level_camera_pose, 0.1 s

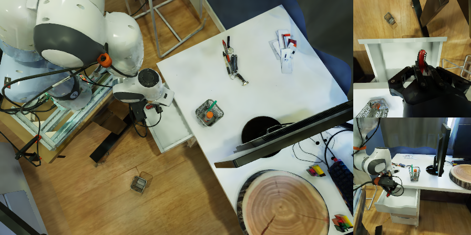R -99 1039 284, -2 100 0, -43 -1 90, 23. Camera 1038, 0 98 21, 100 0 0
R475760321498600500457499590023

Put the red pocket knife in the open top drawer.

R479771321500600500452500588000
